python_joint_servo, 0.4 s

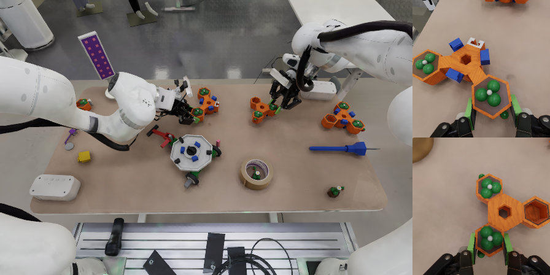R joints 0 24 5 -99 26 108 -126, 586 -263 51, -26 44 -86, 87 49 -1, 41. L joints -145 -35 115 -127 -27 172 83, 565 61 35, 22 -67 -71, -95 -31 0, 53. Camera -10 -1 721, 56 2 -83, 0 -100 -2
right.servo_j([-0.006, 0.426, 0.080, -1.729, 0.459, 1.884, -2.195])
right.gripper.move(0.041)
left.servo_j([-2.524, -0.618, 2.008, -2.217, -0.477, 3.008, 1.440])
left.gripper.move(0.053)

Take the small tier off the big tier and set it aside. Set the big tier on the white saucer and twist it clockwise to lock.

right.servo_j([-0.007, 0.444, 0.080, -1.731, 0.466, 1.901, -2.209])
right.gripper.move(0.001)
left.gripper.move(0.013)
